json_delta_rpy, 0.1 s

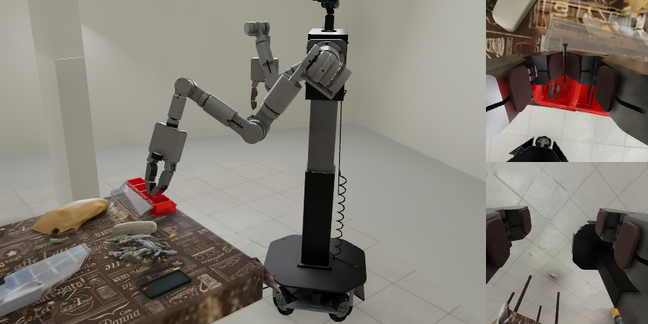R 353 -442 203, 0 2 -100, -100 3 0, 101. L 637 596 83, 23 28 -93, 83 -56 4, 15. Base. Head 53 44. Camera -57 2255 864, 18 -92 -34, -98 -19 0

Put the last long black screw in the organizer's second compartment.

{"left": {"position": {"x": 9.0, "y": -27.4, "z": 0.9}, "rotation": {"roll": 0.2, "pitch": 0.8, "yaw": -3.6}}, "base": {"forward": 0.0, "left": 0.0, "turn_left": -0.1}}
